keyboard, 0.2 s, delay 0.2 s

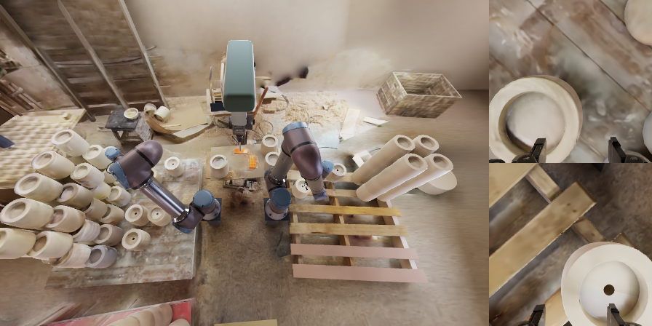R 512 1237 541, 0 100 0, -71 0 70, 61. L -813 1208 614, -1 100 0, -70 0 -71, 62. Camera 1403, 0 86 52, 100 0 0

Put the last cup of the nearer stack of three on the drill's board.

R> d5 w5 L> x1
